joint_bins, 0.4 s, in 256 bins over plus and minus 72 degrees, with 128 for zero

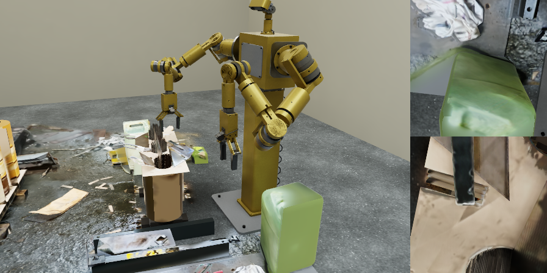R joints -41 61 50 -92 51 114 -46, 405 -275 466, 0 0 -100, 99 16 0, 91. L joints 37 53 -62 -111 -70 135 -66, 359 476 558, -2 1 -100, 1 -100 -1, 91. Camera 896 1678 1161, -32 -88 -34, -94 34 0

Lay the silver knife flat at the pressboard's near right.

124 130 129 125 125 128 130 254 128 128 128 128 128 128 128 255
